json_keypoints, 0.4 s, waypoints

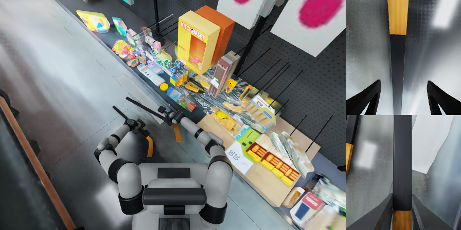R 514 52 -8, 25 42 -87, 85 -53 -2, 22. L 468 272 -85, 9 12 -99, -76 65 1, 57. Camera 2 -1 1114, 44 0 -90, -1 -100 -1
{"right": {"points": [484.4, 1.4, 96.9, 496.3, 63.1, -7.5, 532.2, 40.5, -8.2]}, "left": {"points": [457.9, 257.2, 33.5, 439.0, 296.9, -84.7, 498.0, 247.0, -85.6]}}

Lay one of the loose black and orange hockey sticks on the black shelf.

{"right": {"points": [533.8, -34.3, 154.2, 563.4, 18.8, 50.3, 578.9, 6.2, 50.2]}, "left": {"points": [462.9, 252.5, 22.1, 446.0, 291.2, -96.4, 502.0, 240.4, -96.8]}}
